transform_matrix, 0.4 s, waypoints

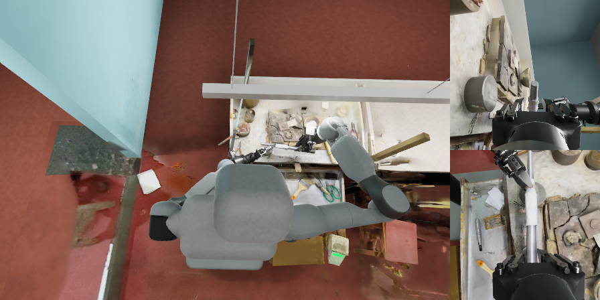R 405 -369 102, 1 22 -98, 100 -8 -1, 23. L 410 -242 116, 49 -87 -5, -4 -8 100, 39. Camera -19 17 1312, 32 0 -95, 2 -100 1
right matrix: 0.084 0.996 0.013 0.405 0.972 -0.085 0.218 -0.369 0.218 -0.005 -0.976 0.102; gripper: 0.023
left matrix: 0.869 -0.040 0.493 0.410 0.489 -0.085 -0.868 -0.242 0.077 0.996 -0.054 0.116; gripper: 0.039

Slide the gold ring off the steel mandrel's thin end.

right matrix: 0.083 0.996 0.014 0.405 0.972 -0.084 0.219 -0.369 0.219 -0.004 -0.976 0.103; gripper: 0.000
left matrix: 0.869 -0.041 0.493 0.411 0.489 -0.085 -0.868 -0.242 0.078 0.996 -0.054 0.116; gripper: 0.000
